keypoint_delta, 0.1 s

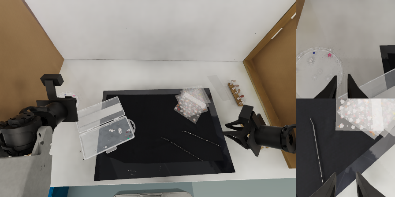R 297 451 126, -46 81 36, 59 -3 81, 28. L -233 446 215, -1 71 70, 100 -1 3, 14. Camera 508, 6 88 47, 100 -6 0

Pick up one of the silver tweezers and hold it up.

R481495488504511461493512478 L502498502503500500494500499
